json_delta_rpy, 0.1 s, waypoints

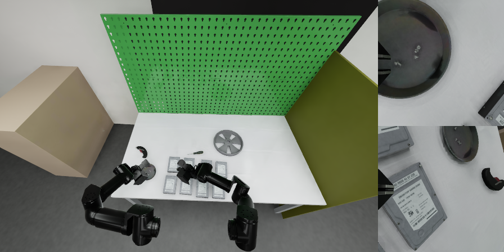R 434 130 78, 38 63 -68, 85 -52 -1, 0. L 386 408 48, 22 -23 -95, -73 -68 0, 12. Camera -51 15 1299, 62 3 -79, 4 -100 0

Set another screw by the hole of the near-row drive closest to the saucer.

{"right": {"position": {"x": 1.8, "y": -0.5, "z": 0.9}, "rotation": {"roll": -0.3, "pitch": -0.4, "yaw": 0.6}}, "left": {"position": {"x": 0.3, "y": -0.3, "z": 0.3}, "rotation": {"roll": 0.0, "pitch": 0.0, "yaw": 0.1}}}
